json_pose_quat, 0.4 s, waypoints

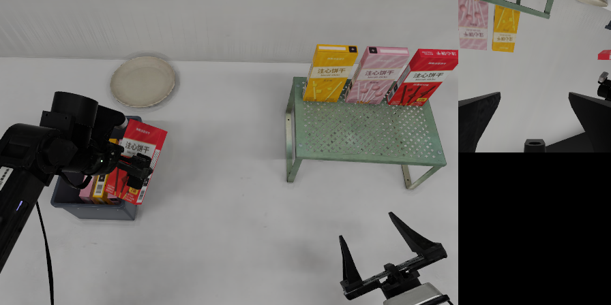R 225 -232 227, 88 44 17, -39 88 -26, 88. L 351 202 192, 35 -30 -89, 39 91 -16, 73. Camera 62 -6 784, 48 3 -88, 4 -100 -1
{"right": {"position": [0.225, -0.232, 0.227], "rotation": [0.760, -0.230, 0.603, 0.076], "gripper": 0.088}, "left": {"position": [0.351, 0.202, 0.192], "rotation": [0.205, 0.180, 0.954, -0.121], "gripper": 0.073}}

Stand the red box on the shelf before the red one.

{"right": {"position": [0.198, -0.190, 0.258], "rotation": [0.758, -0.370, 0.524, 0.120]}, "left": {"position": [0.337, 0.138, 0.206], "rotation": [0.306, 0.383, 0.847, -0.207], "gripper": 0.067}}
